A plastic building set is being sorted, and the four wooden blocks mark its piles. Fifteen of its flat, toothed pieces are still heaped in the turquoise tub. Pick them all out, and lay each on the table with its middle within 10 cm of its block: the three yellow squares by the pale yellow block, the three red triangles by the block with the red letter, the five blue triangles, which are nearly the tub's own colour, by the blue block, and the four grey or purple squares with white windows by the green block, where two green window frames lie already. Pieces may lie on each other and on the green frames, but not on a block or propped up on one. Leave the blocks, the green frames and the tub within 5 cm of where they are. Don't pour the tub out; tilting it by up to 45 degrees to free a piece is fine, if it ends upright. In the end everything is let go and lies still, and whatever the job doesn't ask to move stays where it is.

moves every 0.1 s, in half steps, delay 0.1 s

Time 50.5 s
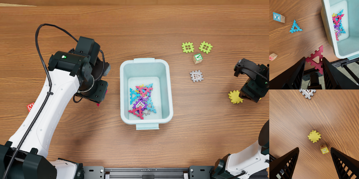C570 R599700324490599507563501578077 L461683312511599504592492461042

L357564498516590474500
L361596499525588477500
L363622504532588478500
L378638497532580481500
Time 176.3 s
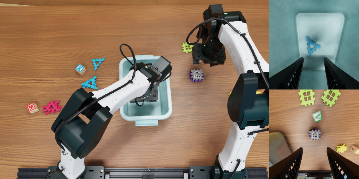C570 R561698348500600497600500499059 L502714321493599513600506505051

L496502510
L498498510
L501498507
L503498506
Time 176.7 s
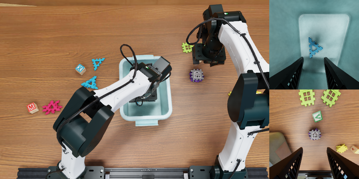C570 R561698348500600497600500499059 L501714321491599514599509506051

L506496503
L506496503
L506496503
L506496503
L506496503
L504498502
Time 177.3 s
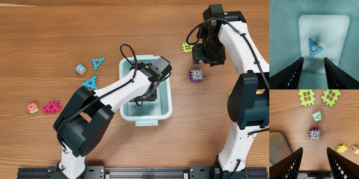C570 R561698348500600497600500499059 L501714322491599514599508506051

hold
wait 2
L503512511497496491500
L504524524495494483500
L500540517495494486500
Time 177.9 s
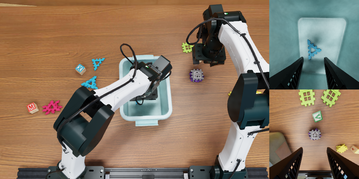C570 R561698348500600497600500499059 L502715325495599516600504508051

L497550500492498491500
L496548482490502498500
L489546471489504503500
L488534473489504503500
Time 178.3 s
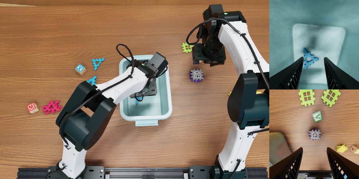C570 R561698348500600497600500499059 L503720328498599517599500511051

L491522476490504501500
L492518477491504503500
L491516479493504501500
L491516479493504501500
L489516477491504503500
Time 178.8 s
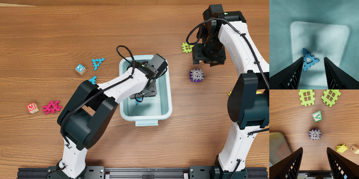C570 R561698348500600497600500499059 L503722327498599516599500511051

L492512483493504501500
L495506489
L496504490
L499502496
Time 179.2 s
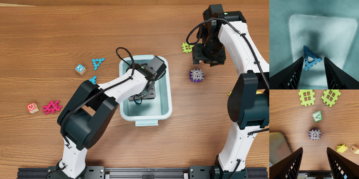C570 R561698348500600497600500499059 L502723325498599513600501509051

hold
hold
L499500499500500500485
L499500499500500500485
L497500500500498500492
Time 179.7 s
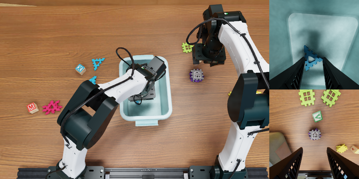C570 R561698348500600497600500499059 L502723325499599513600500509043

L497500500500498500495
L497500500500498500495
L497500500500498500495
L504486507501498499505
L511474514506498497500
L515468516506498497500
L515464516506498497500
L519436515507498496500
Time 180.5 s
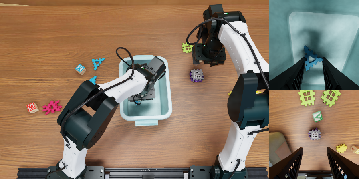C570 R561698348500600497600500499059 L501723324497599511600502509042

L525410515509498495500
L527376513512498492500
L529348513514498489500
L537338487516498488500
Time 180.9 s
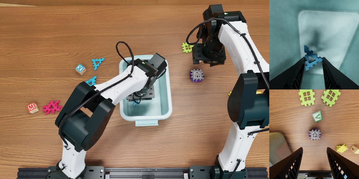C570 R561698348500600497600500499059 L500715322493600506599506509042

L543344459516498488500
L544368439514498489500
L544388439514496489500
L535422461514494489500
